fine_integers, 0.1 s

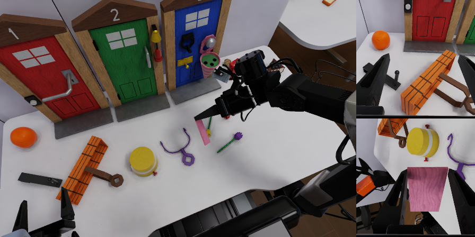R 303 -83 190, 18 82 -55, 33 -57 -75, 44. L 223 337 198, 100 2 -6, 2 -100 3, 83. Camera 66 70 677, 46 -16 -88, -34 -94 0
30256,-8337,19044,-21585,-2691,-3911,4391,22326,33707,19758,22843,522,21484,8304

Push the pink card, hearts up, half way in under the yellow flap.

28872,-4535,22070,-19902,-2276,-4626,0,24152,31629,21301,21240,644,20381,6726
